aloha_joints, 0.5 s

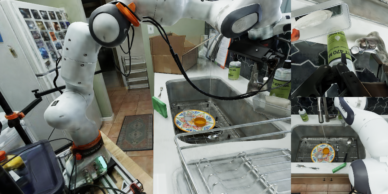R joints -43 27 4 -80 15 131 -20, 646 -470 437, 46 -8 -88, 42 90 14, 45. Camera -93 -593 659, 55 71 -43, 74 -66 -14
[-0.745, 0.464, 0.077, -1.396, 0.265, 2.288, -0.356, 0.51]

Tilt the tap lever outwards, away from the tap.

done
